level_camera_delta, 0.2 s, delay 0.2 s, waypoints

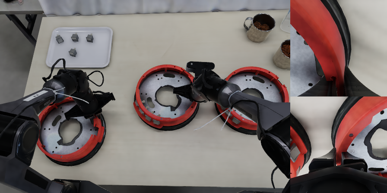R 126 790 331, 3 96 27, -99 0 11, 8. L -220 800 268, 5 99 -13, 91 1 41, 8. Camera 853, -6 92 39, 100 7 0

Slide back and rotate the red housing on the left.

R501509492495499498492 L484498544500457501495
